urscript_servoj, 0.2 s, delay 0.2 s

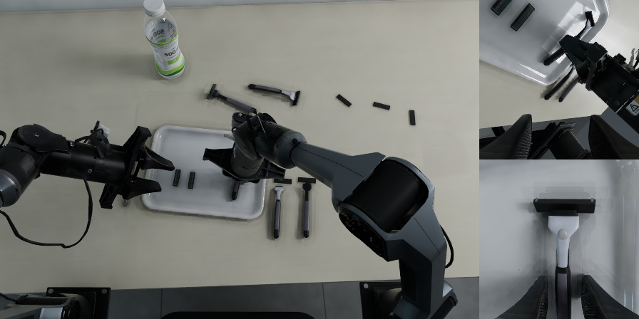R joints 43 120 -74 9 45 52, 280 -14 21, 3 13 -99, -25 -96 -13, 28. L joints -1 86 -42 -57 63 -7, 235 131 158, 5 -73 -68, 59 -53 61, 46. Camera -6 -13 863, 36 0 -93, -2 -100 -1
servoj([0.7528, 2.0881, -1.2973, 0.1513, 0.7784, 0.9076]) # right
rq_move(184) # right
servoj([-0.0238, 1.5046, -0.7379, -0.9959, 1.0971, -0.1232]) # left
rq_move(137) # left

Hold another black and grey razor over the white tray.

servoj([0.7521, 2.0863, -1.2922, 0.1545, 0.7752, 0.8990]) # right
rq_move(255) # right
rq_move(92) # left
